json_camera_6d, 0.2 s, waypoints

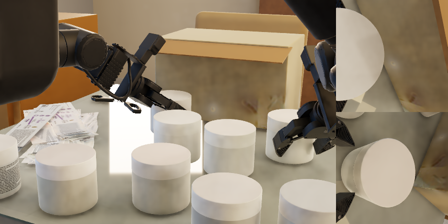R 271 77 980, -12 48 87, 99 -5 16, 75. L 24 9 1193, 64 45 63, 59 24 -77, 102. Camera 397, 0 -95 -30
{"right": {"position": [0.271, 0.077, 0.980], "rotation": [-0.119, -0.873, 0.473, 0.986, -0.047, 0.161], "gripper": 0.075}, "left": {"position": [0.024, 0.009, 1.193], "rotation": [0.497, -0.861, 0.109, 0.591, 0.244, -0.769], "gripper": 0.102}}

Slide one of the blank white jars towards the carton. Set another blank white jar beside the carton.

{"right": {"position": [0.271, 0.077, 0.980], "rotation": [-0.118, -0.874, 0.472, 0.986, -0.047, 0.160], "gripper": 0.075}, "left": {"position": [0.007, 0.018, 1.183], "rotation": [0.514, -0.850, 0.115, 0.584, 0.249, -0.772], "gripper": 0.108}}
